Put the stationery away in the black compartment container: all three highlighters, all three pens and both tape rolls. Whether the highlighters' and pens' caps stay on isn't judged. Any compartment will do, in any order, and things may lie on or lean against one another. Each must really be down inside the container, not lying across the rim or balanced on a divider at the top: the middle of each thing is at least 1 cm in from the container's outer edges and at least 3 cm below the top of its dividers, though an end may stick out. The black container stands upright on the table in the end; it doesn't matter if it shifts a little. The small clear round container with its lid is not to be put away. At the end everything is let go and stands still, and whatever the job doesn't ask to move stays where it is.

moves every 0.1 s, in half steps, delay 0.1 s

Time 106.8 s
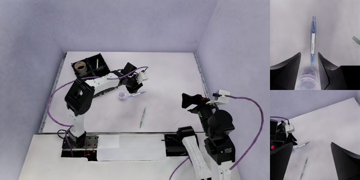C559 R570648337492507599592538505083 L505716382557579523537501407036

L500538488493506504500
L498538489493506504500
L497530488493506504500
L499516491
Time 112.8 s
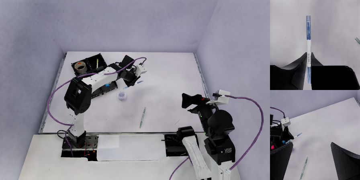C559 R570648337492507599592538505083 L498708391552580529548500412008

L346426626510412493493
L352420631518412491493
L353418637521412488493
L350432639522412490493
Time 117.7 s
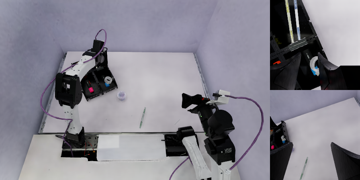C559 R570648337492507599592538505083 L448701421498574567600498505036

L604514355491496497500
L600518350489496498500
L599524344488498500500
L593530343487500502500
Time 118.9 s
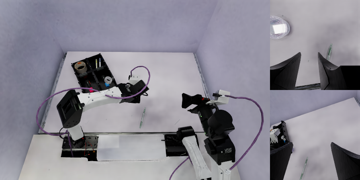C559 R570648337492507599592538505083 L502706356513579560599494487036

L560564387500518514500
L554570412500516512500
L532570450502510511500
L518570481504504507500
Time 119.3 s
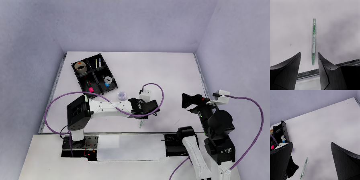C559 R570648337492507599592538505083 L514714337517581556597497475036

L505548497505500504500
L496534498505500504500
L485528495504500509500
L480530494503500512500
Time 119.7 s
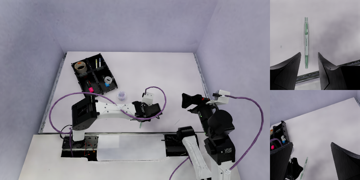C559 R570648337492507599592538505083 L518718337520580557597494474036

L476530492502500513500
L476530492502502513500
L478530493502502513500
L482522495502500511500
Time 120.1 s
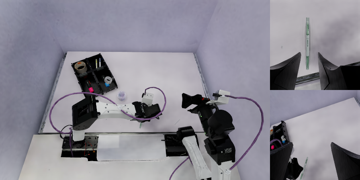C559 R570648337492507599592538505083 L517719337518580557597497475036

L492510496502502506500
L495502496
L498498497
hold
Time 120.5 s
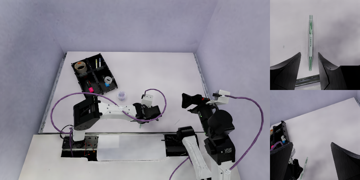C559 R570648337492507599592538505083 L515722336515580558597500475036

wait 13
L504516502
L506534506499502498500
L507548507
L509556511
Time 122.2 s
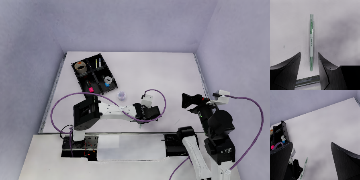C559 R570648337492507599592538505083 L515723336515580558597501474036

L512554511
L511550509
L508536509
L505526508
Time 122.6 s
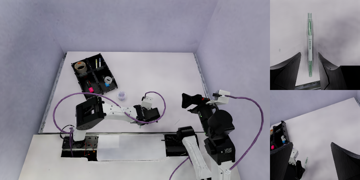C559 R570648337492507599592538505083 L516728337516580558596501472036

L503522508
L502522506
L500522507
L500522507
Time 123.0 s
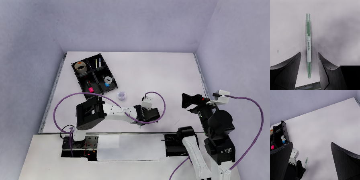C559 R570648337492507599592538505083 L516728337517579558596500472036

L499520506
L498514504
L500506500
hold
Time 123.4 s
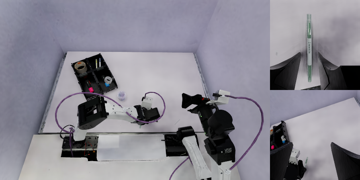C559 R570648337492507599592538505083 L516731338516580558596500473036

hold
hold
hold
L501502502500498500490
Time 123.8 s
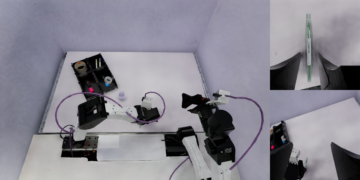C559 R570648337492507599592538505083 L516731337516581557596500473036

L501506502500498500490
L501506502500498500467
L501504502502498499473
L500502500502498499484
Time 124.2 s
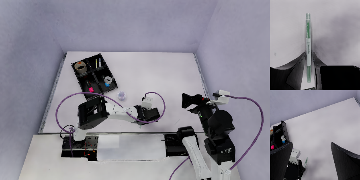C559 R570648337492507599592538505083 L516732337516581557596500473012

L498502501500498500493
L498502501500498500493
L498502501500498500493
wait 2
L497468502
L497434502
L472408530500490500493
L456382560502482496493
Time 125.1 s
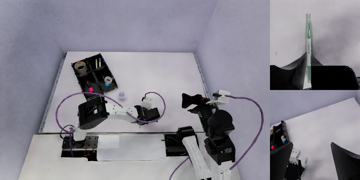C559 R570648337492507599592538505083 L515731337514581556596502473008

L430374601503474491493
L409380624503472491493
L398396632503478493493
L394408630501486494493
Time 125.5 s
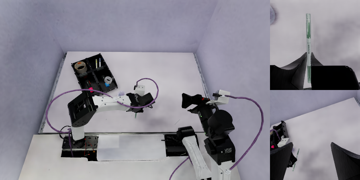C559 R570648337492507599592538505083 L503718353506581559599500490008

L397414627504492495493
L400414625506498494493
L405412629510500493493
L412410635513504491493
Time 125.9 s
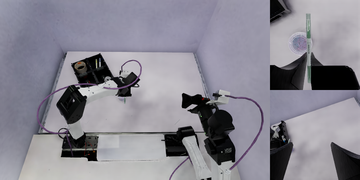C559 R570648337492507599592538505083 L483712374498582557600501503008

L415412640516506492493
L415416644519508492493
L415426647521510496493
L414444650521512498493
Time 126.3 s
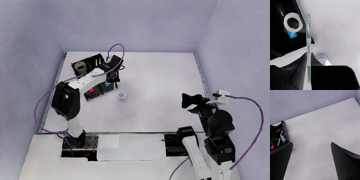C559 R570648337492507599592538505083 L465703395496579561600498509008

L413460651520516501493
L412462654521518503493
L410458658524516503493
L411454659524514503493
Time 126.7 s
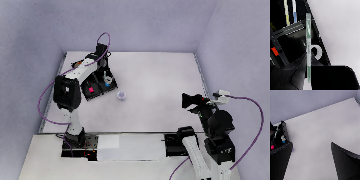C559 R570648337492507599592538505083 L447702417495577564600499510008

L416456653521508503493
L421458643518504502493
L438482613511502502493
L451506585507500503493
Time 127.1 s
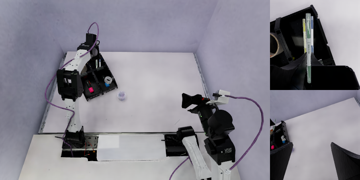C559 R570648337492507599592538505083 L431701441492571570599500512008

L476540547
L495560525
L509566511506508498493
L515568512511508498493
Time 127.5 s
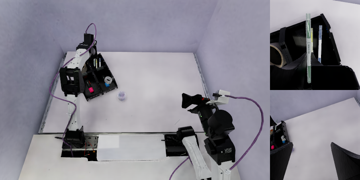C559 R570648337492507599592538505083 L425711446489573567599501514008

L517550518513508498493
L518526524518508498493
L517496530519506500493
L516484528516506499493
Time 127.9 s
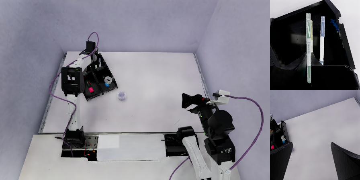C559 R570648337492507599592538505083 L425724445490574566599501514008

L516476525513506498514
L516478521512508500513
L517480518509508499512
L514482515507506500500
